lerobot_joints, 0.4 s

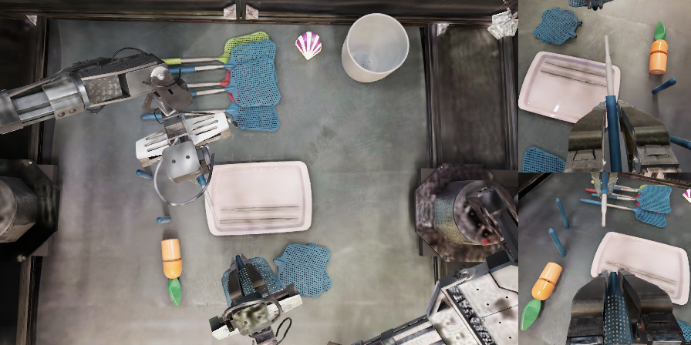R joints 34 31 -6 -57 85 118, -90 -2 142, 79 32 -53, 39 -92 1, 9. L joints 29 13 10 -41 78 111, 58 66 148, -63 -21 -75, -32 95 0, 11. Camera 0 -9 854, 10 -4 -99, 1 -100 4
{"right_j1.pos": 33.8, "right_j2.pos": 31.1, "right_j3.pos": -5.9, "right_j4.pos": -56.9, "right_j5.pos": 85.2, "right_j6.pos": 117.6, "right_grip.pos": 13, "left_j1.pos": 28.6, "left_j2.pos": 13.0, "left_j3.pos": 10.1, "left_j4.pos": -41.1, "left_j5.pos": 77.7, "left_j6.pos": 111.2, "left_grip.pos": 16}

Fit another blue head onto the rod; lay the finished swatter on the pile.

{"right_j1.pos": 32.1, "right_j2.pos": 32.9, "right_j3.pos": -9.6, "right_j4.pos": -59.5, "right_j5.pos": 86.7, "right_j6.pos": 116.7, "right_grip.pos": 0, "left_j1.pos": 28.6, "left_j2.pos": 13.0, "left_j3.pos": 10.1, "left_j4.pos": -41.1, "left_j5.pos": 77.7, "left_j6.pos": 111.2, "left_grip.pos": 0}
